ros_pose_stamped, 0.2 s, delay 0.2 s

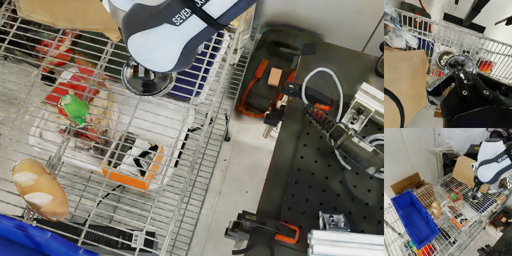R 609 -37 108, 2 0 -100, -34 94 0, 18. Camera 360 366 842, 16 -40 -90, -93 -37 0
pose: {position: {x: 0.6086, y: -0.0370, z: 0.1081}, orientation: {x: -0.175, y: 0.985, z: 0.001, w: 0.008}}
gripper: {position: 0.0176}

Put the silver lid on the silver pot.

pose: {position: {x: 0.6202, y: -0.0601, z: 0.0946}, orientation: {x: -0.175, y: 0.985, z: 0.000, w: -0.001}}
gripper: {position: 0.0004}
